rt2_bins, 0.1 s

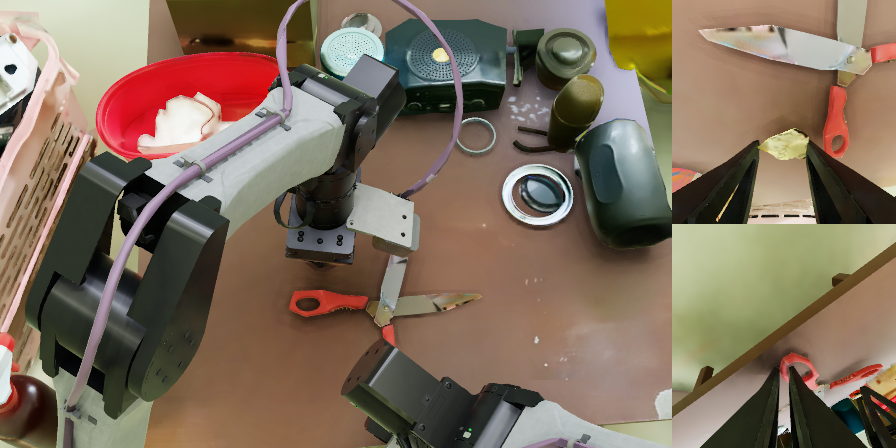R 153 -46 16, 32 20 -92, 40 86 33, 8. L 330 42 38, -5 6 -100, -100 8 5, 45. Camera -15 -7 833, 42 4 -91, 2 -100 -4

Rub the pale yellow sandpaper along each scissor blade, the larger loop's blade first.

0 128 128 128 128 128 128 255 128 128 124 128 128 128 159
